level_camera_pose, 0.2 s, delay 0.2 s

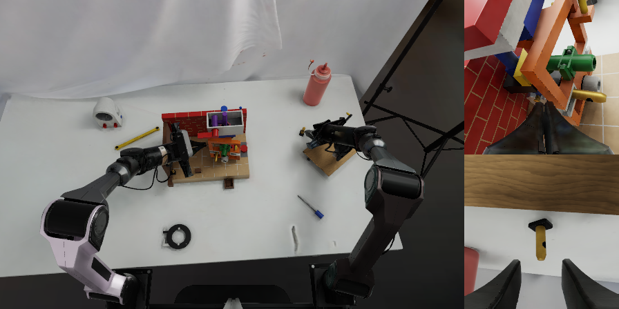R 278 874 501, -44 72 54, -78 -1 -62, 34. L -103 793 404, 73 50 47, 25 44 -86, 0. Camera 940, -1 91 42, 100 1 0
R569718375456572554422499438034 L474698351573550547525544414000

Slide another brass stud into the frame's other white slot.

L475699353572550549527544414000
